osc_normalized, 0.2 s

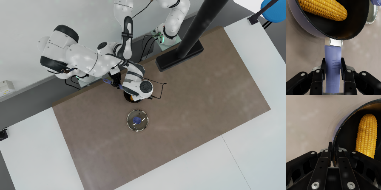R 405 -45 77, 1 -3 -100, -74 -67 1, 8. L 250 -188 72, 62 -8 -78, 61 -58 54, 31. Camera 535 -117 1192, -13 6 -99, 43 90 0

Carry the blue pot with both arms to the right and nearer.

[-0.001, 0.000, -0.030, -0.003, -0.003, -0.007, 1.00, 0.002, 0.003, -0.029, -0.004, 0.001, -0.001, 1.00]
